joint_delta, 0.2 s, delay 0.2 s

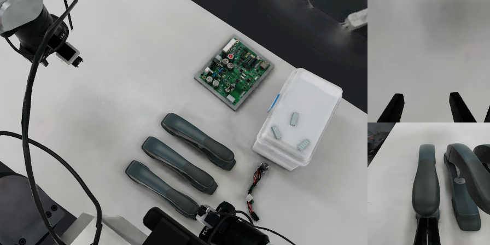R joints -49 -61 80 -108 67 -12 8, 195 -30 63, -1 82 -58, 100 1 -1, 0. L joints -85 107 -94 -89 -68 -58 2, 299 514 210, 0 0 -100, -100 -1 0, 59. Camera 142 -11 1090, 22 16 -96, 58 -81 0

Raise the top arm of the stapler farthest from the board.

R192497794387487693657500 L500500500500500500500501
